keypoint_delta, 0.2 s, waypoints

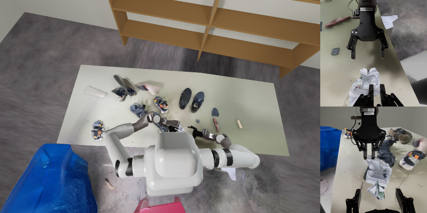R 216 1303 257, -93 22 28, 29 0 96, 69. L 121 1267 265, 71 67 -21, -28 0 -96, 12. Camera 1435, -1 94 35, 100 2 0

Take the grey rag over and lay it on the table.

R472504513498498495500497504 L500500500503500511497500489
